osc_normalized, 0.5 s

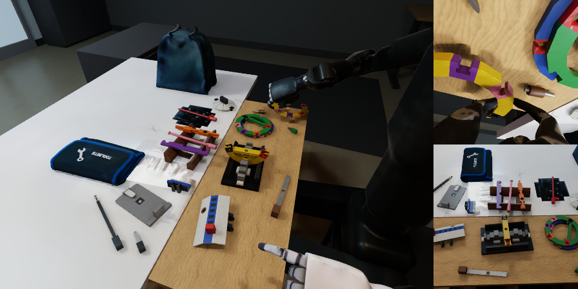R 409 -293 41, 25 -44 -86, 87 49 0, 18, tips 9 93 176, 9 132 187, -6 89 119, -24 94 123, -44 99 121. L 297 364 148, 79 -36 -49, 61 39 69, 63, tips -14 88 177, -13 171 180, 3 103 116, 23 104 115, 41 111 118. Camera 312 608 570, 28 -72 -63, -93 -36 0

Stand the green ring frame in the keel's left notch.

[0.004, -0.009, -0.079, -0.007, -0.009, 0.008, 1.00, 0.000, 0.000, 0.000, 0.000, 0.000, 0.000, 0.000, 0.000, 0.000, 0.000, 0.000, 0.000, 0.000, 0.000, 0.000, 0.000, 0.000, 0.000, 0.000, 0.000, 0.000, -0.51, 0.000, 0.000, 0.000, 0.000, 0.000, 0.000, 0.000, 0.000, 0.000, 0.000, 0.000, 0.000, 0.000, 0.000, 0.000]
